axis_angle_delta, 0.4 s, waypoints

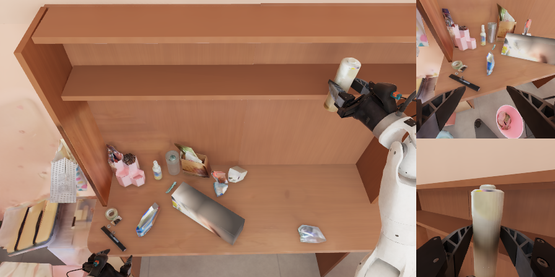R 596 -348 656, 91 42 -1, 42 -91 0, 44. L 348 293 105, 76 -24 -60, -28 -96 2, 80. Camera -1 -2 1178, 63 -1 -78, -1 -100 1

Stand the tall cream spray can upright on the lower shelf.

right position: 1.7 0.1 0.1; rotation: -0.10 -0.99 0.02 0.1; gripper: 0.0
